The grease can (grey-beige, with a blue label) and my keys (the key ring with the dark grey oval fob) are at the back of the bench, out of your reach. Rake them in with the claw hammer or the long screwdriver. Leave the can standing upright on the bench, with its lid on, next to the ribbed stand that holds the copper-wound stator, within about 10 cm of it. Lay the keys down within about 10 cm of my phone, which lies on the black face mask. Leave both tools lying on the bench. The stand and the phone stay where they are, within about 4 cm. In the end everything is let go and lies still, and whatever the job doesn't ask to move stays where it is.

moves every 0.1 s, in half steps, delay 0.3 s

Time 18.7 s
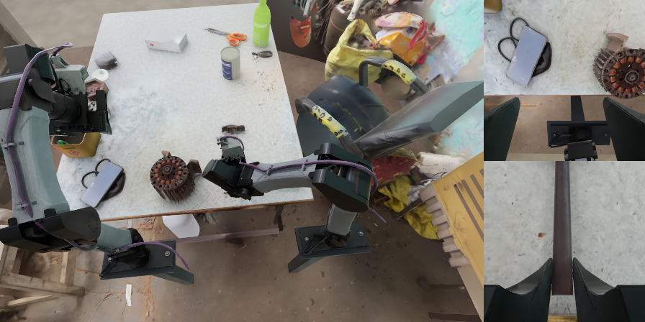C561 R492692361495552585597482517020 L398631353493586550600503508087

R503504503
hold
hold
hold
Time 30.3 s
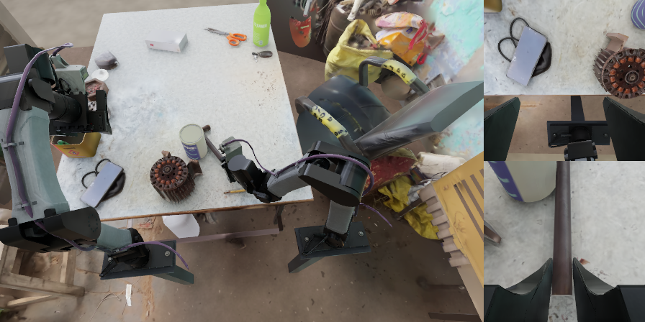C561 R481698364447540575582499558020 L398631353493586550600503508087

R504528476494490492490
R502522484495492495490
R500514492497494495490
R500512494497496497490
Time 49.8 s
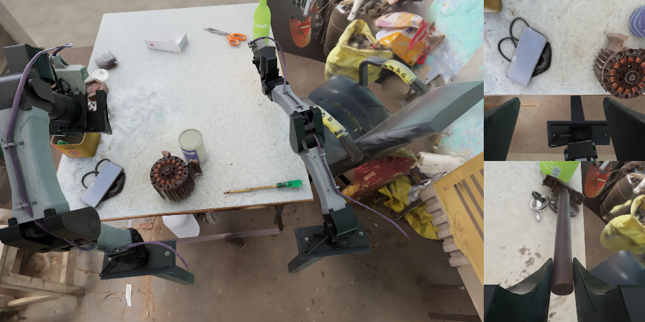C561 R523687485497521598591461511020 L398631353493586550600503508087

R493566473481498507490
R493566473482498505490
R494564469480498505490
R494562469480500505490
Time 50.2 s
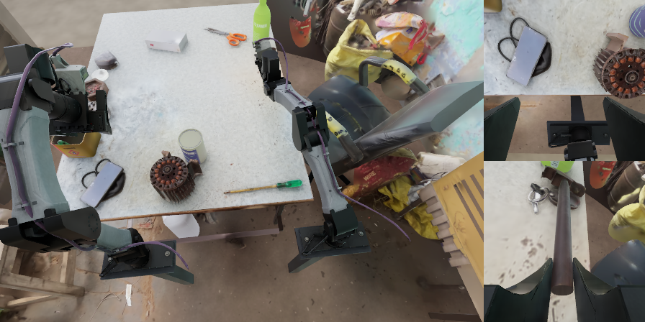C561 R525688482498524597594467510020 L398631353493586550600503508087

R493562471482500505490
R492562475482498503490
R491562479484498504490
R490562483485498502490
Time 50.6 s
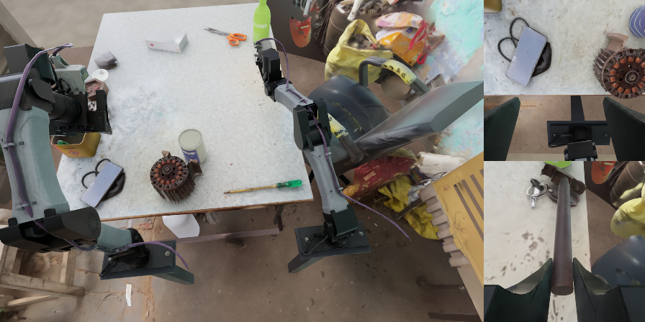C561 R525688479498526596595469510020 L398631353493586550600503508087

R490562483485498502490
R490560483485498502490
R490560483485498502490
R490558485487498501490
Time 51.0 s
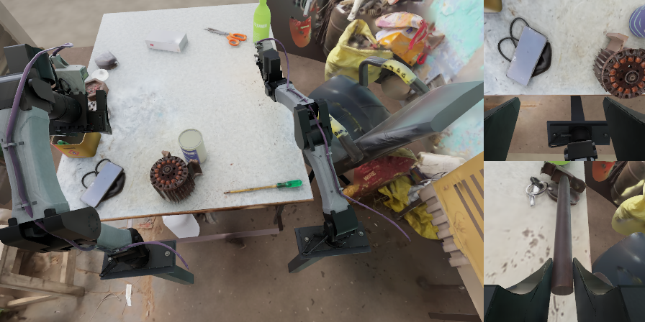C561 R525688478498527596595470510020 L398631353493586550600503508087

R489550489489496501490
R490540491492496500490
R489532493494496500490
R489528495494496500490
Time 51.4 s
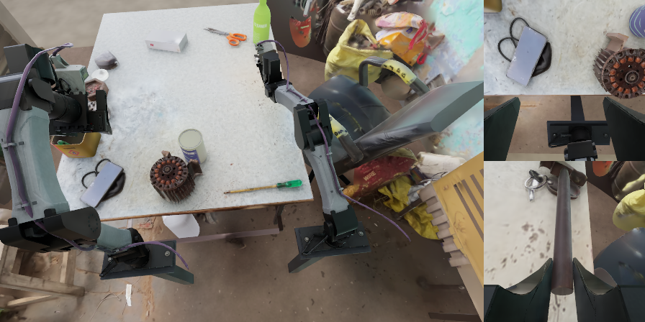C561 R526691477499529596595471509020 L398631353493586550600503508087

R488524497494496500490
R490520497496496499490
R489514501
R489514501
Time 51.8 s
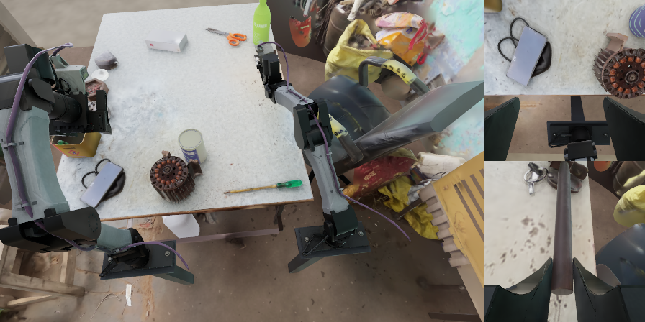C561 R526693477500531595595471510020 L398631353493586550600503508087

R491512502
R493512502
R497510503
R501506504
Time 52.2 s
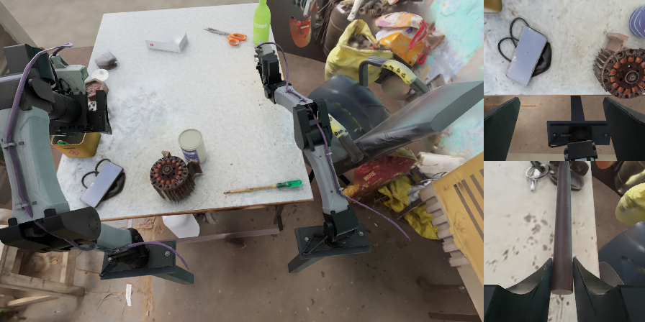C561 R525694476499533595595471511020 L398631353493586550600503508087

hold
R501496502
R501492502
R503490503
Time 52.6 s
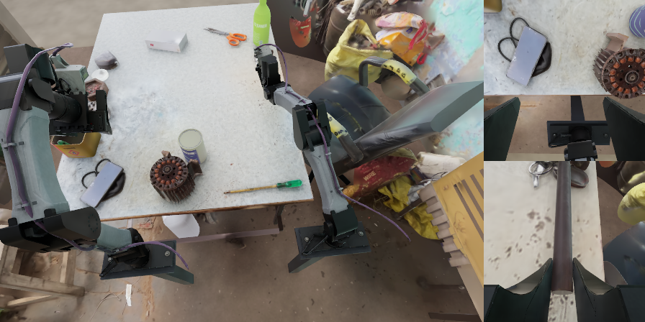C561 R525696476498533594595471512020 L398631353493586550600503508087

R501490502
R503490503
R503490503
R503492503
R499486487500500485490
R497482472497498472490
R491482444496502470490
R489480418497508472490
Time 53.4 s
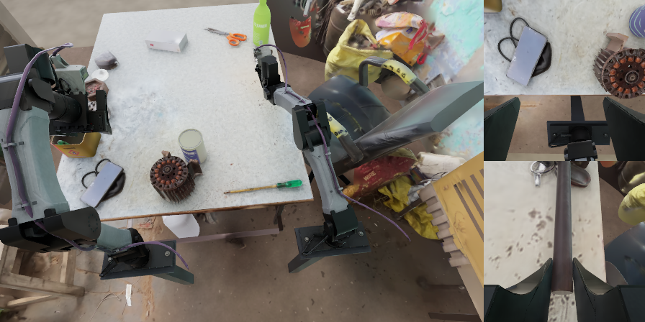C561 R524696476498534594595471513020 L398631353493586550600503508087

R494468430500508479490
R494460430502512484490
R500458423503516488490
R504458416503520488490
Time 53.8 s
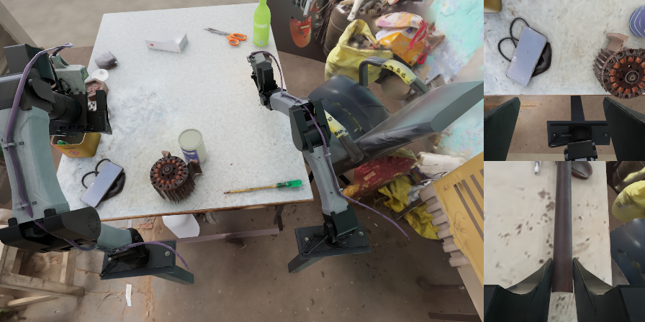C561 R521699468500536593591462515020 L398631353493586550600503508087

R502454411502522492490
R500456411504526495490
R500454411505528497490
R512454435507524498490
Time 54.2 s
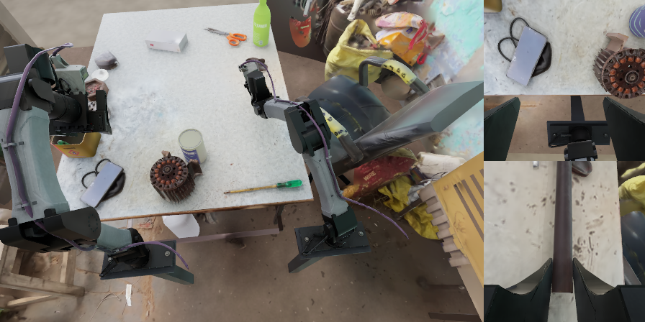C561 R516700457502538592589458515020 L398631353493586550600503508087

R514454433507524498490
R516454428507526498490
R511454414507528498490
R514454433507524498490
